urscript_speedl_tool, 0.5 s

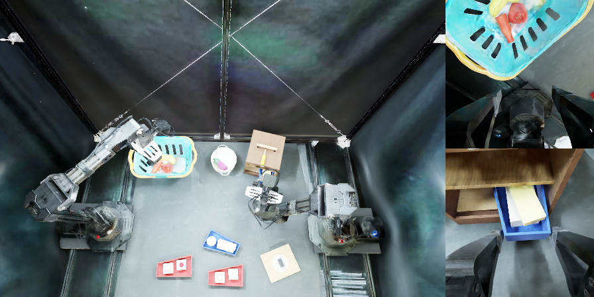R 208 1208 416, 21 58 79, 96 1 -27, 52. L -271 998 436, -2 100 -2, 74 0 -67, 62. Camera 1252, 1 90 43, 100 -2 0

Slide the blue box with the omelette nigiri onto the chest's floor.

speedl(in_tool([0.010, 0.003, 0.014, 0.00, 0.00, -0.01]), a=5) # right
rq_move(0) # right
speedl(in_tool([0.000, 0.000, 0.000, 0.00, 0.00, 0.00]), a=5) # left
rq_move(0) # left
